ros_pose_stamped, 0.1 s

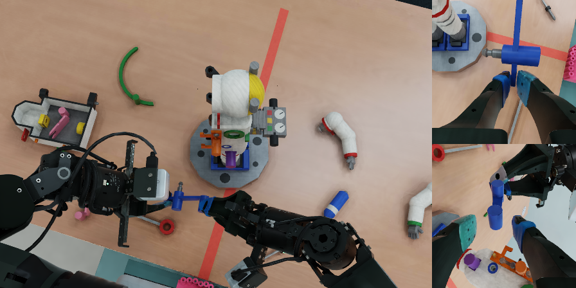R 185 4 185, 8 87 -48, 0 48 88, 33. L 187 88 139, 19 -66 -73, -97 -25 -2, 5. Camera 60 -38 912, 30 9 -95, 28 -96 0
right_pose: {position: {x: 0.1849, y: 0.0038, z: 0.1854}, orientation: {x: 0.023, y: 0.860, z: 0.508, w: 0.035}}
right_gripper: {position: 0.0335}
left_pose: {position: {x: 0.1873, y: 0.0879, z: 0.1386}, orientation: {x: 0.732, y: -0.572, z: 0.300, w: 0.218}}
left_gripper: {position: 0.0045}

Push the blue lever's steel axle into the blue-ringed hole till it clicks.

right_pose: {position: {x: 0.1876, y: 0.0187, z: 0.1773}, orientation: {x: 0.026, y: 0.859, z: 0.510, w: 0.035}}
right_gripper: {position: 0.0344}
left_gripper: {position: 0.0000}
